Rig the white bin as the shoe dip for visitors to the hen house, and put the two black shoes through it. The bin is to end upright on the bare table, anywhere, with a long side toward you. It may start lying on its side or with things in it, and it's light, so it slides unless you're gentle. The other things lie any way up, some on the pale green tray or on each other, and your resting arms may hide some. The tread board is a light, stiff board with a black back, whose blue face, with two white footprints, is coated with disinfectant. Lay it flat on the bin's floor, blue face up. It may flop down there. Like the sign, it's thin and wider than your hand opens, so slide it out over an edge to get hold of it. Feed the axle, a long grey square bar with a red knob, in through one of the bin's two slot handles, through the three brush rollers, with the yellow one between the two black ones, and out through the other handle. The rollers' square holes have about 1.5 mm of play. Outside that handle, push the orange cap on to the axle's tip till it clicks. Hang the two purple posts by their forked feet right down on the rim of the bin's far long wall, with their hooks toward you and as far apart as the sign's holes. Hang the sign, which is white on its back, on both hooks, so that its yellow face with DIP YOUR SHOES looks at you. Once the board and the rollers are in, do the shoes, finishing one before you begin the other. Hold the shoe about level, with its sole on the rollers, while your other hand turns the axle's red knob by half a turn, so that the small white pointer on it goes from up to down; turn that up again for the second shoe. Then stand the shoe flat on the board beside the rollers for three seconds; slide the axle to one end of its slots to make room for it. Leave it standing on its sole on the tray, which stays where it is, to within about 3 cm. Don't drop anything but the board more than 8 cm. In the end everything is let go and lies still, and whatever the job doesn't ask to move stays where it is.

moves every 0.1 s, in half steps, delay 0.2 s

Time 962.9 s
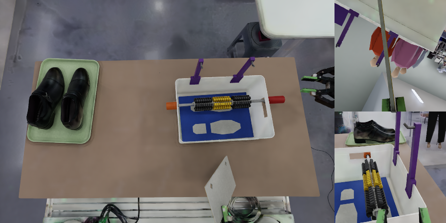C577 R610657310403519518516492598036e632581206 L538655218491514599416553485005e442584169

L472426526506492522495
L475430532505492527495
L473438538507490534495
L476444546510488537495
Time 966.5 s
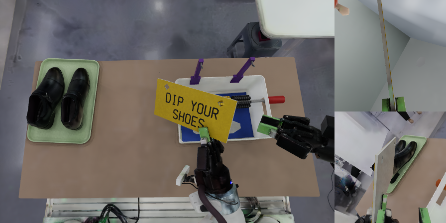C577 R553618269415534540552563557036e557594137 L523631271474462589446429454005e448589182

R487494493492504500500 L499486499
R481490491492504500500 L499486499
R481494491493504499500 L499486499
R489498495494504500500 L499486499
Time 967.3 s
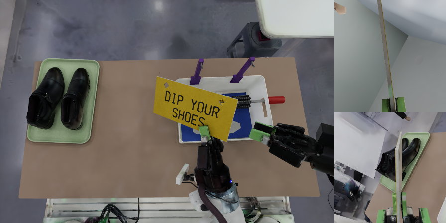C577 R548615266416536541553569550036e556601130 L523629271474461588446430453005e448589182

R496502499
R499504501
R500504503
R500504503
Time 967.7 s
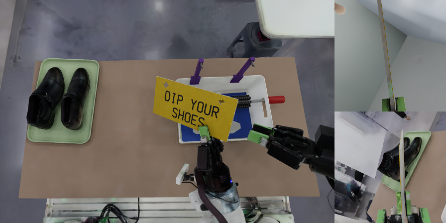C577 R546614265416536540553570548036e555602128 L523629271473461588446430453005e448589182

R500504503
hold
hold
hold
hold
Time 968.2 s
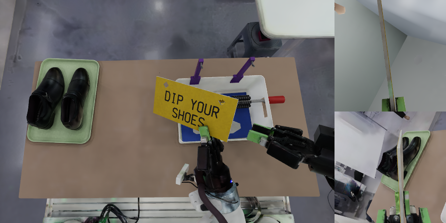C577 R546615265416536540553570548036e555603128 L523629271473461588446431453005e448589182

R483504506497502497500
R466510512494504497500
R458512515
R465512514
R483506506
R485508508
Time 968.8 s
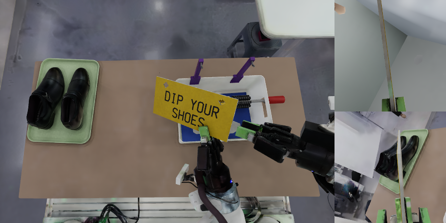C577 R540617268417539541555570545036e554604129 L523629271473461588446430453005e448589182

R483506506
R480510509
R489504506e511492497
R490502505e511490497
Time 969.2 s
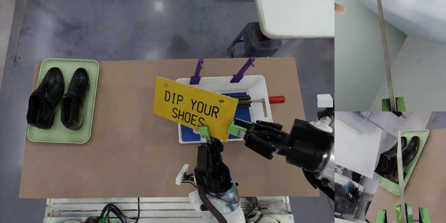C577 R536619269417539541555570545036e554604129 L523629271473461588446430453005e448589182

R489502503
R487504505
R487506507
R489506506
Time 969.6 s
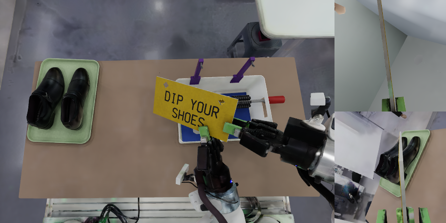C577 R534619270417539541555570545036e555603128 L523629271473461588446430453005e448589182

R496502504
R499500501
hold
hold
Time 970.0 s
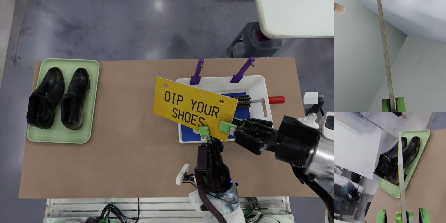C577 R533620271417539541555570545036e555603129 L523629271473461588446430453005e448589182

hold
R500500500500500500464
R500500500500500500464
R500500500500500500466
R500500500500500500476
R500500500500500500485
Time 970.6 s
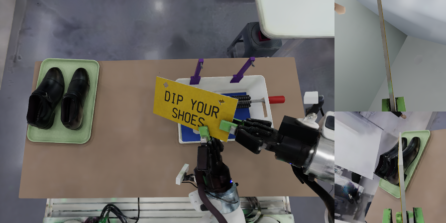C577 R533620271417539541555570545016e555603129 L523629271473461588446430453005e448589182

R500500500500500500493
R500500500500500500495
R500500500500500500495
R500500500500500500495
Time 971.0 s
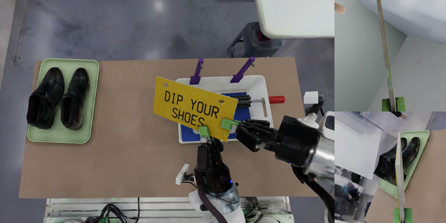C577 R533620271417539541555570545005e555603129 L523629271474461588446430453005e448589182

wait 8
L500500500500500500525
L500500500500500500525
L500500500500500500524
L500498500501500501514
L500498500501500501505
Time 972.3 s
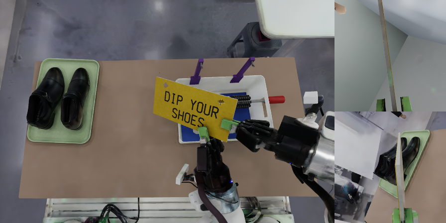C577 R533620271417539541555570545005e555603129 L523629271474461588446430453024e448589182

hold
hold
hold
hold
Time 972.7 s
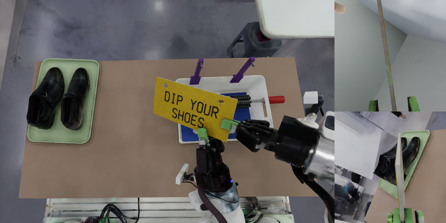C577 R533620271417539541555570545005e555603129 L523629271474460588446430453029e448589182

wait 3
L506512473
L515524449
L521532429497500497500
L519530433496498493500
L515522449496498493500
R517512514506492503495 L512510473487500485500
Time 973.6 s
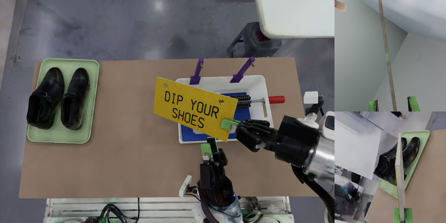C577 R533620271417539541555570545005e555602130 L527634259474461589445431454029e451591179

R535526527513486507495 L508502491479500475500
R548536540516480512495 L506490505477500472500
R549536541517480511495 L506492505479500475500
R538530533516482507495 L504504501484502482500
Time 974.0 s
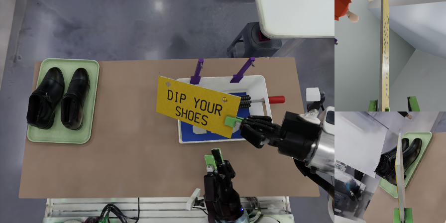C577 R539625276413532537548569554005e558594138 L529634256470476592435435461029e451591177

R538532533516482507495e555430593 L506502500484500482500
R539534534517480508495e571432603 L506496500484500479500
R542534534516482509495 L506496500482500481500
R545532534516482509495 L506498500482502481500
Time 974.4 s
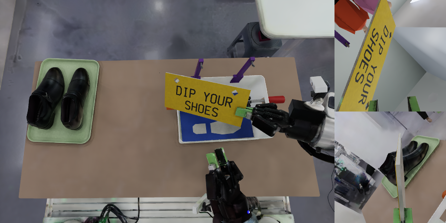C577 R547632283407523529537564568005e568580158 L530634256468490594425441468029e447588178

R541534533519480507495 L506500500482502478500
R536534534516480507495 L506498500482502481500
R543534536516480509495 L506496500484502482500
R542534534517480508495 L507498501484502479500
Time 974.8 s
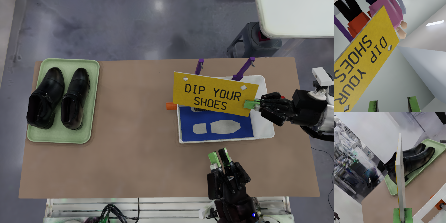C577 R557639290403513520524557579005e586572179 L532633256469506595417449476029e443585179

R539532531516480507495 L506498503482500481500
R539536534516482507495 L509496505481500479500
R536540534516480507495 L510496507481502477500
R526534528513484507495 L509496505485502481500
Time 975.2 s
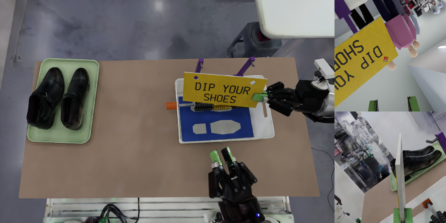C577 R566646297401506508510548587005e609573197 L533632256471521594410460481029e439583179

R519540526510488507495 L509494514482502481500
R512548522510488504495 L516496521479502475500
R502558524509488503495 L522488538474502470500
R502560524507492504495 L521484547475502471500
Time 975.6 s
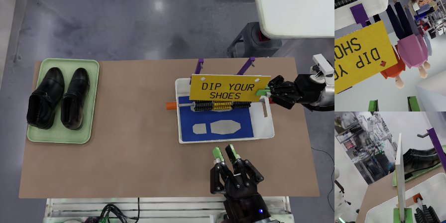C577 R570655303400501499500540591005e626580210 L536631259477536590405473487029e436581181

R500534511504496501495 L526488554478504474500
R496506502 L529490560481504477500
R497492497e486494500 L526490554484502482500
R498496496 L526488554485502483500
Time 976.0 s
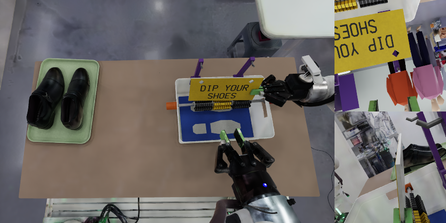C577 R571663306400499496496538593005e633587217 L540628271488553584401491491029e433581185

L527492550487502485500
L523490549488502486500
L517492541491502489500
L515494519494502492500
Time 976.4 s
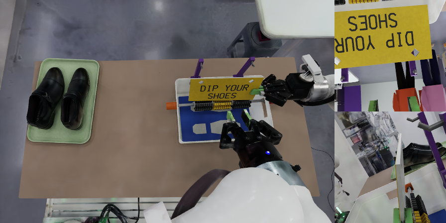C577 R571662306400500496496538593005e631586217 L544626282494562579400501492029e435582189

L510496515494500495500
L510494518494500495500
L511494521494502495500
L510496518496502496500
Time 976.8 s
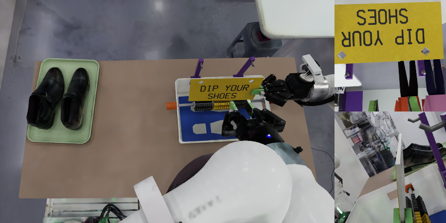C577 R571662306400499496496538593005e631586217 L546625286497565576401506492029e436583191

L507496513496502496500
L509496511497500494500
L507496513497502494500
L509496514496502496500
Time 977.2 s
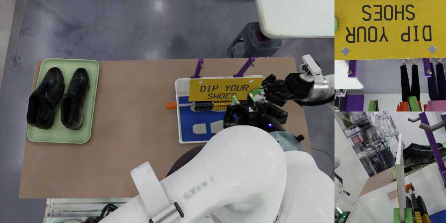C577 R571662306400499496496538593005e631586217 L547625289500566575401509492029e437585193

L507498507
L506498503
hold
hold
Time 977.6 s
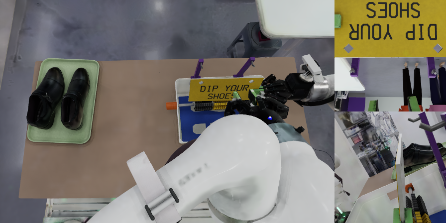C577 R571662306400499496496538593005e631586217 L548624291501568574401510492029e438585194

hold
hold
hold
hold
hold
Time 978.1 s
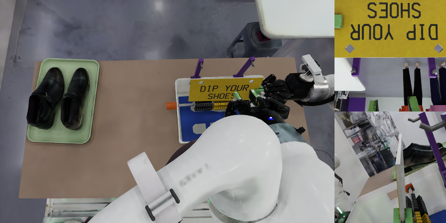C577 R571662306400499496496538593005e631586217 L548624291501568573401510493029e438585194

R499478507499498501495
R498458514499496504495
R498450523497498506495
R498460523496498504495
R498482517
R498494517
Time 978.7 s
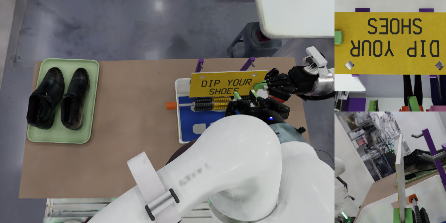C577 R570654309400497494493539592005e631586217 L548624291501568573401510493029e438585194

R499506516
R502506516
R502502510
R499500504
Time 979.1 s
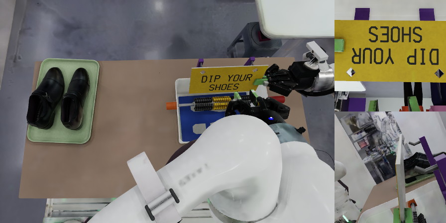C577 R570653312400496493492539592005e631587218 L548624291502568573401510493029e438585194

hold
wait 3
R500506508
R499508513501502501495
R499512516
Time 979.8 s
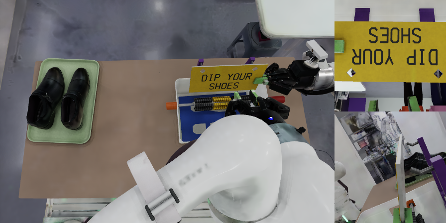C577 R570654313400496493492539592005e632588219 L548624291502568573401510493029e438585194

R498512514
R499510516503500500495
R499512513
R500510514510500501495
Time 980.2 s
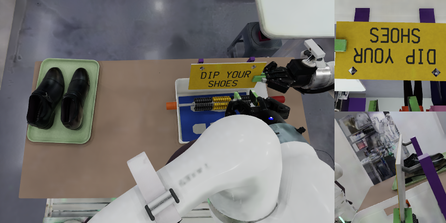C577 R570656315400496494493539592005e633590221 L548624291502568573401510493029e438585194

R500510514516500501495
R500508514520500499495
R499508513523500499495
R499506513524500501495
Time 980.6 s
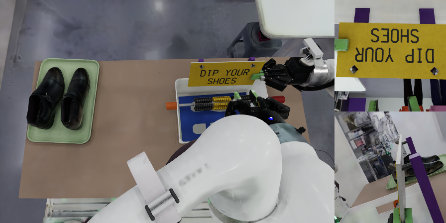C577 R570657318400496494493531595005e634593223 L548624291502568573401510493029e438585194

R499508513523500502495
R500508511523500502495
R499508510521500501495
R499504507513500501495
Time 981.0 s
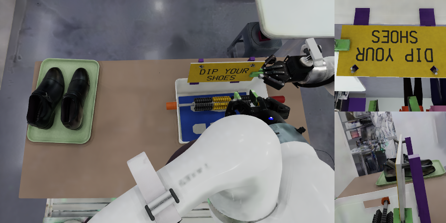C577 R570659320400496494493512599005e635595225 L548624291502568573401510493029e438585194

R499502504
hold
hold
hold
